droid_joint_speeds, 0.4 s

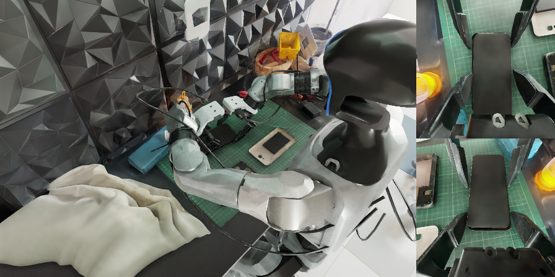R joints -55 -46 59 16 38 17 44, 317 -52 13, 14 69 -71, 98 -20 -1, 76. L joints -77 34 -74 36 -29 12 -66, 327 9 25, -11 -55 -83, -98 19 1, 69. Camera -38 367 663, 45 -43 -78, -69 -73 0

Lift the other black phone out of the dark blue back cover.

[0.00, 0.00, 0.00, 0.00, 0.00, -0.01, 0.01, 0.24, 0.00, 0.01, -0.01, -0.02, -0.01, 0.01, 0.01, 0.33]
